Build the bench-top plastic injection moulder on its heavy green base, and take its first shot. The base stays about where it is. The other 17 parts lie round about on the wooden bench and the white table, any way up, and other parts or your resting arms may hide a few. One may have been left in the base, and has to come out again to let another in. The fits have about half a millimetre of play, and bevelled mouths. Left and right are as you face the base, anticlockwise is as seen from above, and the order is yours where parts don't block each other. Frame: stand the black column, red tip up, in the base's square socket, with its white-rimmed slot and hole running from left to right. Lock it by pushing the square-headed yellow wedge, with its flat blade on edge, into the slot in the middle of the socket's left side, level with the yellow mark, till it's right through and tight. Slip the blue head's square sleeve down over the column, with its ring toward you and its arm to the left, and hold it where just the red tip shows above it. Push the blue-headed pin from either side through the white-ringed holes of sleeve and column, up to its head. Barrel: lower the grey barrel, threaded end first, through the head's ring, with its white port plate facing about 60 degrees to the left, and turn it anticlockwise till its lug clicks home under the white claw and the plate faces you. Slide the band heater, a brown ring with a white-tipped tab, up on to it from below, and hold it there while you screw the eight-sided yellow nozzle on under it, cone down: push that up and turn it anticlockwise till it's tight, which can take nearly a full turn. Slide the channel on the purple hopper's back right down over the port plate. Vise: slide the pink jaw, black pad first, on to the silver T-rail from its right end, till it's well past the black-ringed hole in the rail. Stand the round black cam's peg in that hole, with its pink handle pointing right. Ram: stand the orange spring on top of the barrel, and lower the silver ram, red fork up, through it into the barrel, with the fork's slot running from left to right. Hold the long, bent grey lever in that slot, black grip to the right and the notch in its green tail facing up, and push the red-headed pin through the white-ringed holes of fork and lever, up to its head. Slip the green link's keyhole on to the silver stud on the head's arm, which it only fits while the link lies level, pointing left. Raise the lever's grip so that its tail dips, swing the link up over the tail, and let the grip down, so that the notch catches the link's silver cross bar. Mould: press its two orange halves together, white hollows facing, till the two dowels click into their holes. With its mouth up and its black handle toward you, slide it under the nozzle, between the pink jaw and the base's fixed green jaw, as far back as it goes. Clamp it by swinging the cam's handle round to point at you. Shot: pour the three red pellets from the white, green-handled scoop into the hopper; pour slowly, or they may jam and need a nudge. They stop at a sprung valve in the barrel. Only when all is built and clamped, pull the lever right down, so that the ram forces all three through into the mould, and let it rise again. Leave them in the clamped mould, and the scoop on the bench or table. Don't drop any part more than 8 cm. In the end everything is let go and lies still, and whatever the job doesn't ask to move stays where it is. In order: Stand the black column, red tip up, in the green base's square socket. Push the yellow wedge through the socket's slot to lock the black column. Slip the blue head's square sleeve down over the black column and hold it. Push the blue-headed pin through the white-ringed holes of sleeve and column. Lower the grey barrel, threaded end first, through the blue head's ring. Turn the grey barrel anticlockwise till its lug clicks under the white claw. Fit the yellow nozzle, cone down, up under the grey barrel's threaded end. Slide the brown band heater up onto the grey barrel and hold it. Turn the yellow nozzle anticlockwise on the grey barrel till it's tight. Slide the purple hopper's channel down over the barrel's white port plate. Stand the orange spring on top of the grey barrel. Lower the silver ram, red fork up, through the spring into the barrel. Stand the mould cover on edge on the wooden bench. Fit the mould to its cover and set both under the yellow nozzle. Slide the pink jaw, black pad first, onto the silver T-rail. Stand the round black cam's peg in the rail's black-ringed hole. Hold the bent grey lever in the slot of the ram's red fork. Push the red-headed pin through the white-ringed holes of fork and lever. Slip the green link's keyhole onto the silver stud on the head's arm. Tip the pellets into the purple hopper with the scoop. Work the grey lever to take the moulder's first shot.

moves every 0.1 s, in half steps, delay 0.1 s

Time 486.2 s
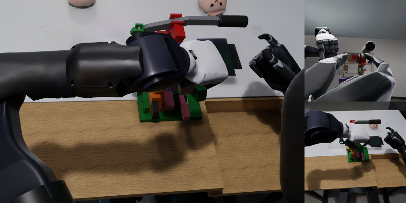C557 R577635375421439491493494600030e642673299 L539635343495599514593500538017e455608318

L492490510478496491490
L491492512482496493490
L493494512488498495490
L492498508490498498490
L492498506488498497490
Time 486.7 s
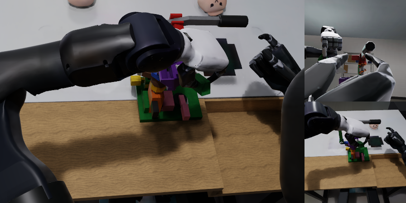C557 R577635375421439491493494600030e642673299 L539632344503600501592497538017e455609318

L492498506488498497490
L492498508490498498490
L492500506490498498490
L494500506488500499490
L494500506488500499490
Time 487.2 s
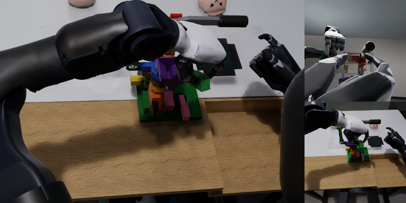C557 R577635375421439491493494600030e642673299 L538631345506600492592497539017e454610318

L494498508490498498490
L494498506490498498490
L494500506488500497490e498494498
L494498506488500497490e498492498
L492496510492498500490
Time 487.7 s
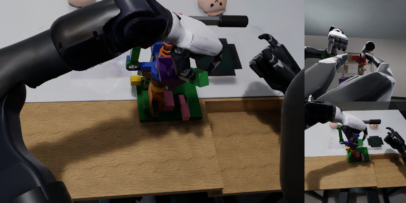C557 R577635375421439491493494600030e642673299 L537630346510598483592498539017e454610318

L494494510492498498490
L496496506490500498490
L494498506490500498490
L494498506490500498490
L496498506490500498490
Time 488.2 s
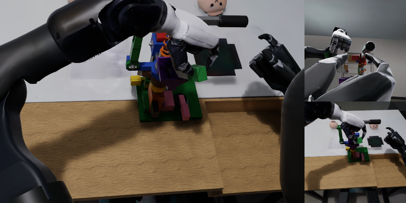C557 R577635375421439491493494600030e642673299 L537629348513596477592497540017e455610318

L496500506488500499490
L496500506486500497490e502492500
L496500508486500497490e502492500
L491498514488498497490
L491492514486498495490
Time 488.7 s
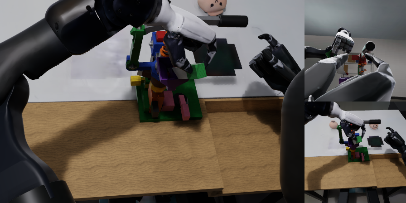C557 R577635375421439491493494600030e642673299 L536628350517592466592498540017e456610318

L496496506490500498490
hold
L498504498
L498504498
L498504498
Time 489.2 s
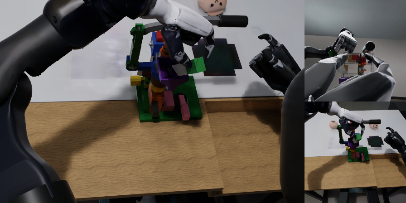C557 R577635375421439491493494600030e642673299 L535627351519590462591498540017e456610319

hold
hold
L501486490516500507490
L503472480529500511490
L477474481535494518490
L447482487535486520490
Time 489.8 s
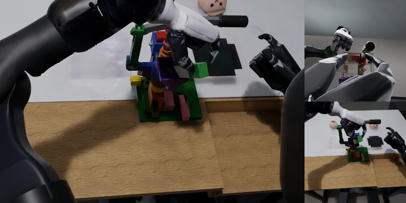C557 R577635375421439491493494600030e642673299 L536626348513595470593500538017e455608318

L426502500529480519490
L422518506521478517490
L425528510517478515490
L431538513515478511490
L435548517513480511490
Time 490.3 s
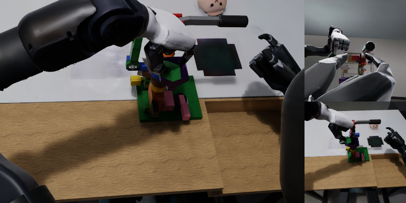C557 R577635375421439491493494600030e642673299 L522628347501600491587504550017e445603310

L437556517511480511490
L457538512508486506490
L461540510508486506490e477506479
L457550516512484507490e477510479
L449560515512482509490
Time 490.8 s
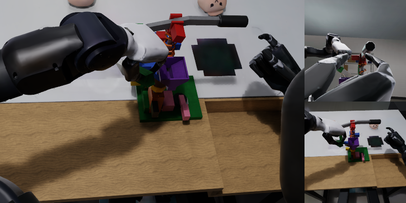C557 R577635375421439491493494600030e642673299 L512639350493600500580506560017e439606305

L463538510506488506490
L466542508506488506490
L461552514510486506490
L453564514512482507490
L466548506504488504490
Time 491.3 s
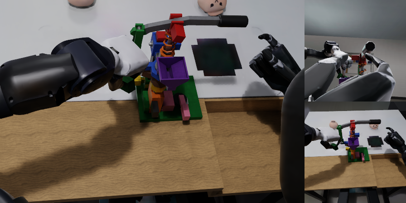C557 R577635375421439491493494600030e642673299 L503650354486599507572505569017e435610302

L468546502504488504490
L461552510510486506490
L455564512512482509490e487620487
L468562496500488504490e493608490
L475584487494488502490
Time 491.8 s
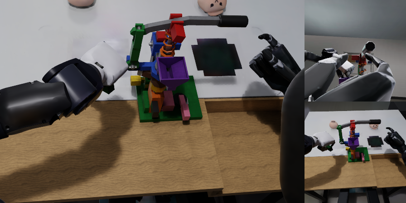C557 R577635375421439491493494600030e642673299 L494657358478596516564502577017e432620299

L466584492500486506490
L462584498504482506490
L476564493500488502490e503582478
L477568489498488504490
L468570496504484508490
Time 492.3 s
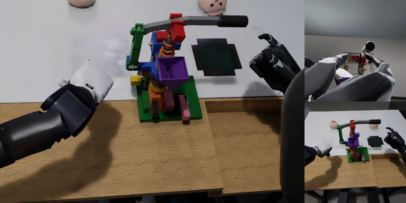C557 R577635375421439491493494600030e642673299 L486673358472595516555502584017e432642295

L460576498506482508490e510582464
L478562491500488502490
L477568487500488504490
L466566494506484508490
L460574496507480510490e520578459
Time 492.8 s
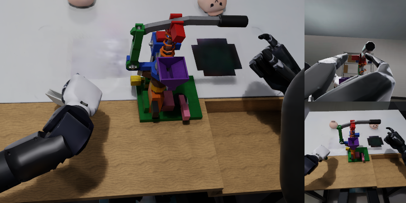C557 R577635375421439491493494600030e642673299 L479684358463591519545500589017e433655289

L478558491502486504490e522568465
L487562487498490502490
L482558491502490504490
L480552495504488506490e526558465
L484544495504490504490e530558465
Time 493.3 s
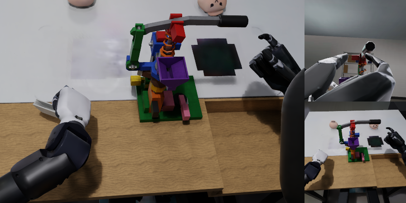C557 R577635375421439491493494600030e642673299 L472695359455587519534497594017e437667283

L494544492500492500490
L499540490
L502526498e523538477
L502518502e527540475
L506524496
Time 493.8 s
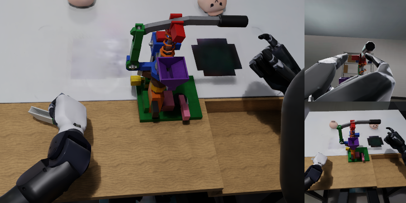C557 R577635375421439491493494600030e642673299 L469702359453586517529497596017e442676278

L508526494
L504520498e525532479
L500512500e529534479
L506512496
L508510496
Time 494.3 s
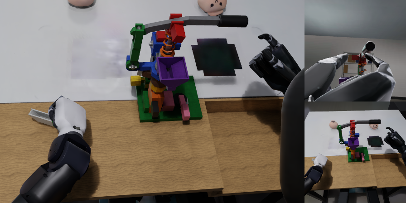C557 R577635375421439491493494600030e642673299 L469706358453587517529497596017e446682274

L504502500
hold
hold
hold
hold
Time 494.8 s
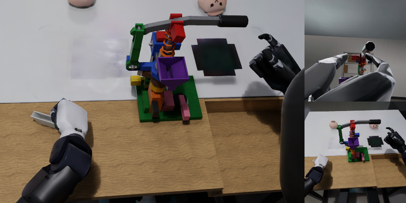C557 R577635375421439491493494600030e642673299 L470707358453587517530497595017e448684273

L500506500
L500512500
L500518500
L500512500e523522485
L500506498e523522487
L506508496
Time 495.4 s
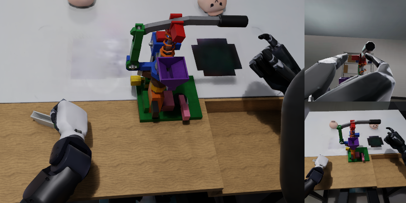C557 R577635375421439491493494600031e642673299 L469708359453586518530497595017e449685272

L504508496
hold
hold
hold
L500500500502500500530
L500500500502500500530
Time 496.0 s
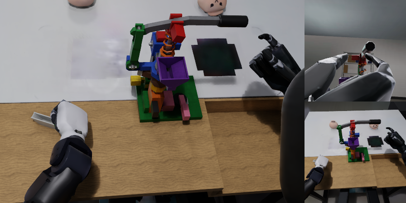C557 R577635375421439491493494600031e642673299 L470709358453587518530496595018e451687272

L500500498500500500519
L500500500500500500505
hold
hold
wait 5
R496498496508508490517 L500478500
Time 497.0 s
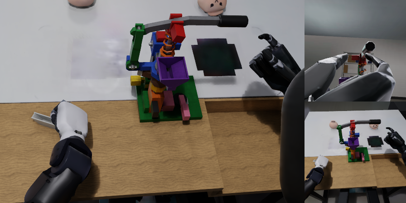C557 R577635375421439491493494600031e642673299 L470709358453587518530496595036e451687271

R492496492519518483517 L500456500
R491494488525522479510 L500440500
R491498488523522477500 L500432506
R494498492523524477500 L491428514508500490500
R496496492523524479500e491518488 L489424523513500479500
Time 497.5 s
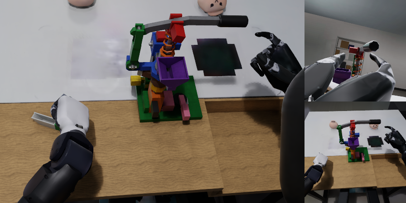C557 R574635372412454495506478597043e643673298 L471700358455588517529496595036e449685274

R496496492523524481500e485522487 L481424525517498473500
R494500494521524483500 L481426525519498473500
R488502491521522481500 L481430521517498471500
R492498492523522479500 L483432521517498471500e494494504
R492496492523524481500e488514491 L483430521517498471500e500496506
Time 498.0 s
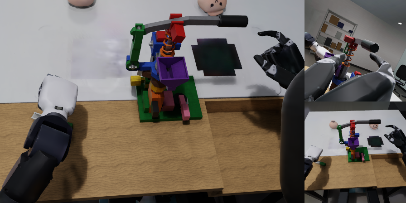C557 R573634371404472507520456588044e642675296 L468684363477593528526478594036e446681276

R494496492523524481500e484518491 L487436519517500471500
R494498494512514491500 L495460514511500485500
R494500496512514491500 L496484506
R494498498519522485500 L500496502
R492496496523524481500
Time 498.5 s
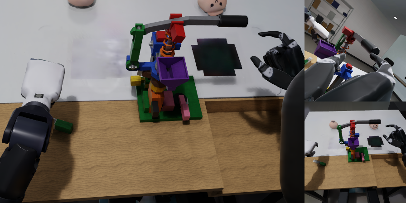C557 R572633370404483520526438574044e640678294 L465673366491592538520465591036e445680277

R490494494523524481500
R490496496521524481500
R490494496521524481500 Le510508502
R490494498523524481500 Le510508501
R490492499523524483500
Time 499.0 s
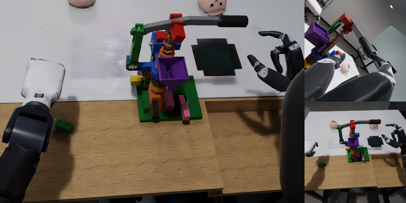C557 R571632370408494539528420554044e639679294 L465673366491592538520465591036e445680277

R488492501523524483500
R486490501523524483500
R486488501523524481500
R486486503525524481500
R488484505525524481500
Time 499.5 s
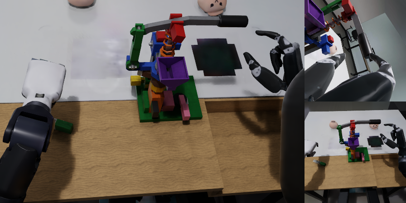C557 R569632370418500557523409534044e637680295 L466673366491592537520465591036e446681277

R486486507523524481500
R488486509523522483500
R488486509521520485500e466514508
R490488507517516489500e464518502
R488494507512514491500
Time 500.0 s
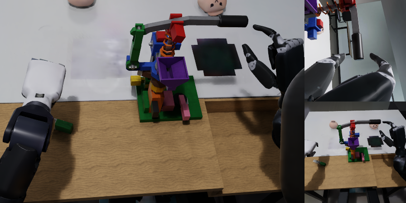C557 R566628372432498573510401507044e632680298 L466673366491592537520465591036e446681277

R486496507515516487500
R490496507513514489500e468514502
R492494506508506494500e472514499
R492500502
R494502500
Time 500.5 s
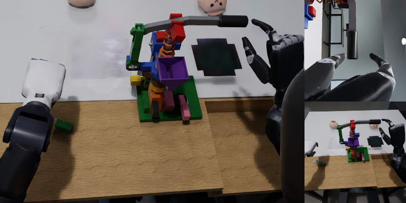C557 R565626373440496580503400497044e627682299 L466673366491592537520465591036e446681277

hold
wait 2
R487502511
R479502523498502498500
R477500525
R479492517e460508508
